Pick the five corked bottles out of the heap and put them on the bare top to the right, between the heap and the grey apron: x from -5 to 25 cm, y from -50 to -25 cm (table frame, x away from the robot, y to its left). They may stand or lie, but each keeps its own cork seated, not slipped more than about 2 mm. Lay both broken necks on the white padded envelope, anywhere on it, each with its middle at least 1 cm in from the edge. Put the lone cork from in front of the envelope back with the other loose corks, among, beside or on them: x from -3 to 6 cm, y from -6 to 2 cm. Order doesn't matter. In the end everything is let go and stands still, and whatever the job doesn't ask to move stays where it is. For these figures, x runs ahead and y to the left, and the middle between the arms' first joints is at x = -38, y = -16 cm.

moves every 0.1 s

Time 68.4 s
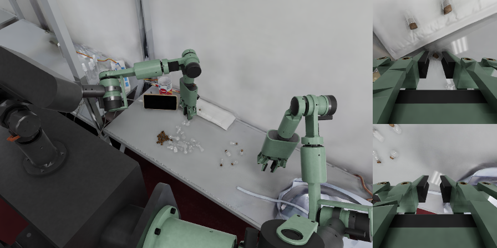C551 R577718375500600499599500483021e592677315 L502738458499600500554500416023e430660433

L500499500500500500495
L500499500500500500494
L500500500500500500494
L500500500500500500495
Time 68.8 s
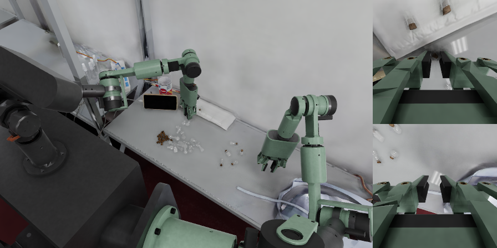C551 R577718375500600499599500483021e592677315 L502738458499600500554500416014e430660433

L500499500500500500494e497499505
L500500500500500500495e497499505
L500500500500500500495
L500500500500500500495
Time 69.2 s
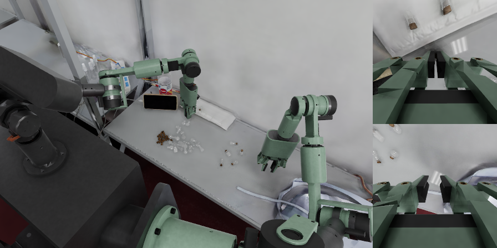C551 R577718375500600499599500483021e592677315 L502738458499600500554500416003e430660434

hold
hold
hold
hold
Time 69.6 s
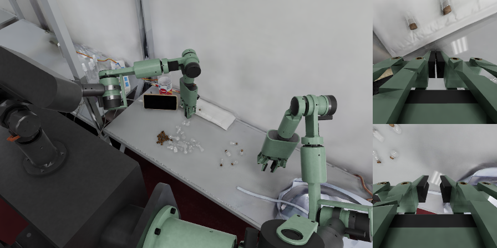C551 R577718375500600499599500483021e592677315 L502738458499600500554500416002e430659434

L500500500500500500507
L499497500
L500493500
L500488500
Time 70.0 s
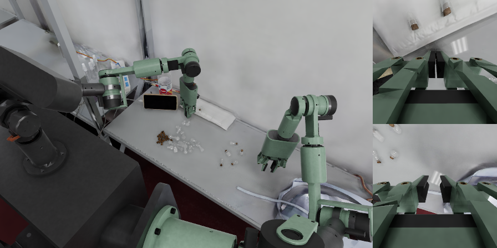C551 R577718375500600499599500483021e592677315 L502736458499600500554500416002e430659434

L500483500
L500490500
L500498500
hold
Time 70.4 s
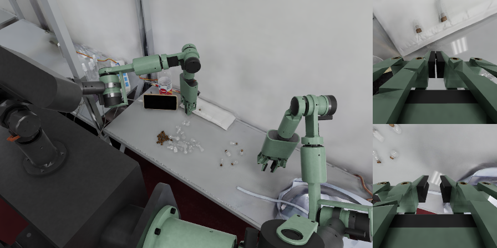C551 R577718375500600499599500483021e592677315 L502732458499600500554500416002e430658435

hold
L495490494500498501500
L489481488500496502500
L478488475499491504500
L467497464499486507500
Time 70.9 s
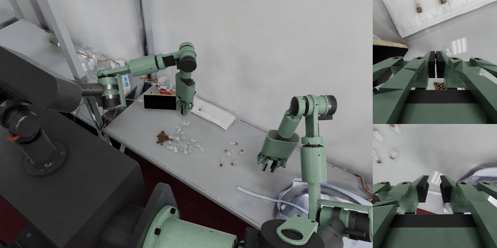C551 R577718375500600499599500483021e592677315 L495727450495600499564503423002e427662435

L462501459500485509500
L461501455500485509500e489523489
L463503458500486508500e489521489
L465504462500487508500
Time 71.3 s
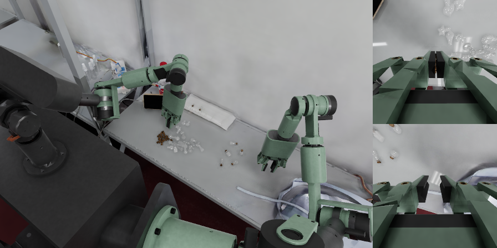C551 R577718375500600499599500483021e592677315 L480727431483598496579512440002e423671429

L475510473500492505500
L485515483500497502500
L493514492
L498512498e494499509
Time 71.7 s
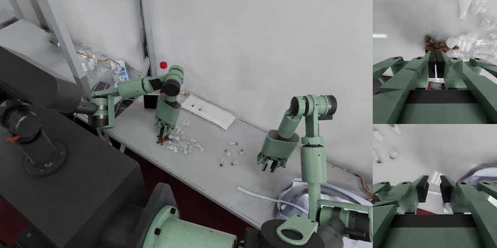C551 R577718375500600499599500483021e592677315 L474733425479598495582515445002e420677425

L500507499e495495513
L500504500
L500502501
hold
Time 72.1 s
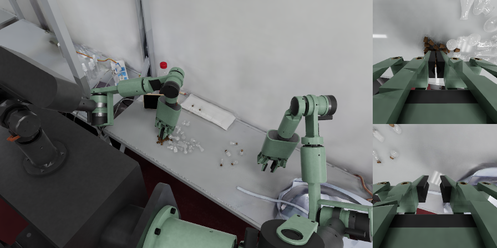C551 R577718375500600499599500483021e592677315 L474734425479598496582515445002e419676428

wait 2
L500500500500500500514
L500500500500500500511
L500497500500500500508
L500494500e500493509
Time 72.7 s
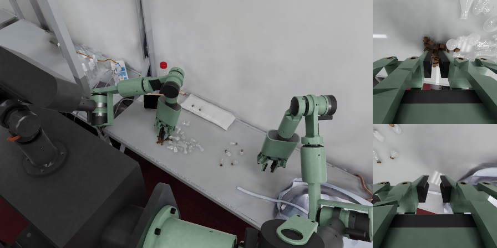C551 R577718375500600499599500483021e592677315 L474734425479598495582515445012e419675428

L500487500e502489512
L500481501
L500475501
L500471500
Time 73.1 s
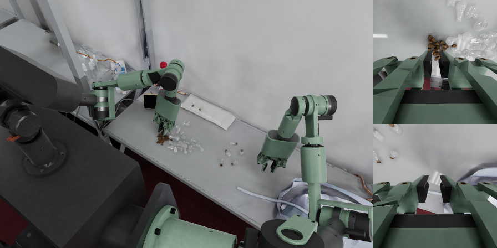C551 R577718375500600499599500483021e592677315 L474725425479598495582515445012e421671432

L501475500
L501480500e505487509
L500487500e502488510
L500493501
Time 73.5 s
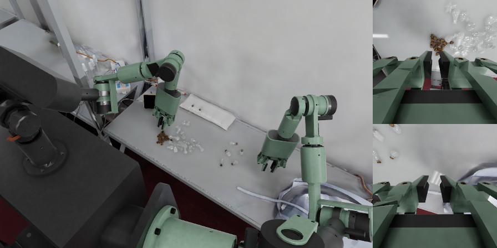C551 R577718375500600499599500483021e592677315 L474717425480598495582515445012e423667435

L500497500
hold
hold
hold
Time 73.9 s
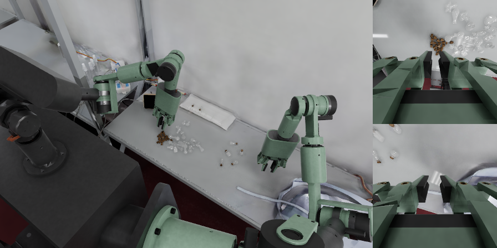C551 R577718375500600499599500483021e592677315 L474717425480598495582514445012e423667435

hold
hold
hold
hold
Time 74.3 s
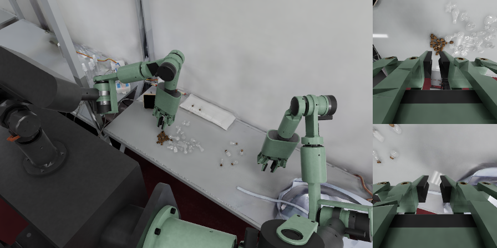C551 R577718375500600499599500483021e592677315 L474717425480598495582514445012e423667435

hold
hold
hold
hold
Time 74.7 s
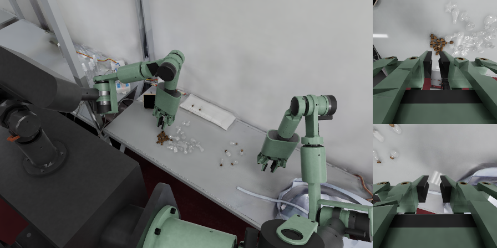C551 R577718375500600499599500483021e592677315 L474717425480598495582514445012e423667435

done
